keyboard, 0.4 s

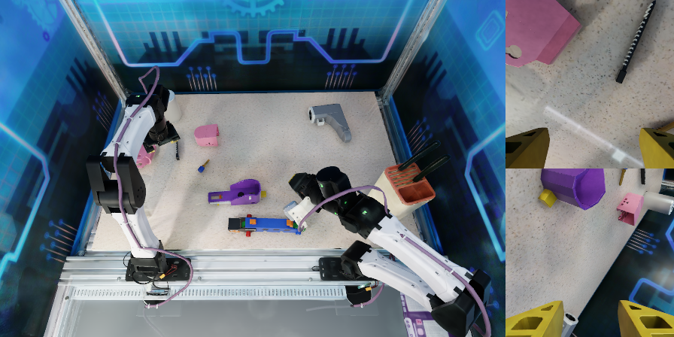R 117 761 372, -52 60 60, -57 -77 28, 35. L -323 803 553, -18 97 15, 85 7 53, 61. Camera 951, -1 87 49, 100 2 0

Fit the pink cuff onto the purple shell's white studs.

L> a37 r3 w19 i2 q16 x1
